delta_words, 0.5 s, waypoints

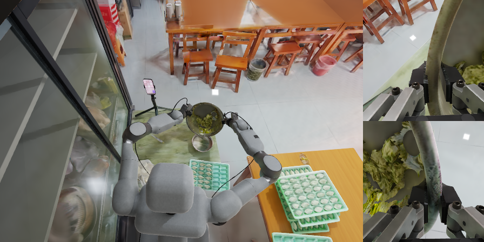R 351 1242 825, -15 74 65, 97 -1 24, 13. L 95 1217 904, 39 63 67, 77 18 -61, 13. Camera 1495, 1 84 54, 100 -1 0

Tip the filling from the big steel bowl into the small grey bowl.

R right 17 up 12 away 16 tipaway 2 close 13 L right 12 up 2 away 9 tipaway 1 ccw 1 close 13
